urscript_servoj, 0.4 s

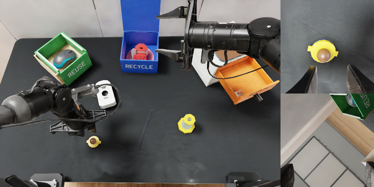R joints 15 90 -67 79 48 33, 366 -46 313, 38 86 -34, -71 4 -70, 75. L joints -27 87 -40 -10 49 -34, 185 182 86, -7 -11 -99, 25 -96 9, 30. Camera -1 -5 718, 44 3 -90, 0 -100 -3
servoj([0.2546, 1.5778, -1.1741, 1.3721, 0.8377, 0.5804]) # right
rq_move(65) # right
servoj([-0.4767, 1.5102, -0.6963, -0.1728, 0.8590, -0.6007]) # left
rq_move(178) # left

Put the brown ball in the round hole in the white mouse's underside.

rq_move(64) # right
servoj([-0.6063, 1.5180, -0.6367, -0.0464, 0.7636, -0.8163]) # left
rq_move(182) # left
